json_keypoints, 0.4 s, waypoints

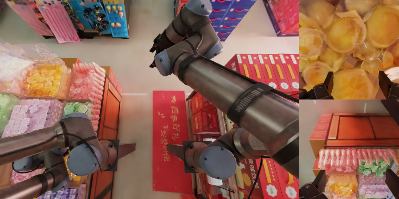R 470 3 476, -1 50 -87, -100 -1 0, 87. L -52 573 85, -8 -2 -100, 97 -21 -7, 69. Camera 74 -6 1017, 32 2 -95, 2 -100 -2
{"right": {"points": [470.5, -57.2, 579.3, 523.2, 3.5, 475.4, 416.2, 2.5, 475.6]}, "left": {"points": [-42.2, 575.7, 204.8, -8.5, 563.6, 81.9, -95.3, 582.3, 88.5]}}

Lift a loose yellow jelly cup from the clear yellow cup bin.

{"right": {"points": [470.6, -57.3, 579.3, 523.4, 3.5, 475.4, 416.2, 2.4, 475.7]}, "left": {"points": [36.1, 583.5, 327.2, 60.5, 581.8, 205.0, -6.7, 586.3, 210.2]}}
